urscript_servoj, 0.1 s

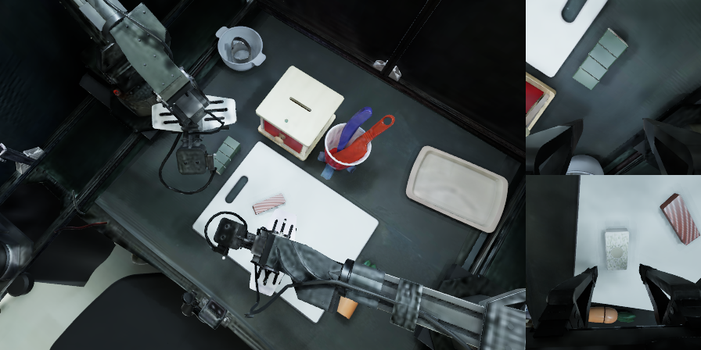R joints 15 24 -2 -1 67 1, -126 -35 66, 0 -1 -100, 96 29 0, 59. L joints -8 -16 37 6 75 39, -2 243 136, 11 10 -99, -65 76 0, 59. Camera -126 -11 703, 18 15 -97, 59 -80 -2
servoj([0.2699, 0.4181, -0.0380, -0.0199, 1.1733, 0.0149]) # right
rq_move(23) # right
servoj([-0.1337, -0.2811, 0.6437, 0.1041, 1.3092, 0.6792]) # left
rq_move(23) # left

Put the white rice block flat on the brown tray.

servoj([0.2688, 0.4589, -0.0418, -0.0269, 1.1071, 0.0268]) # right
rq_move(27) # right
rq_move(19) # left
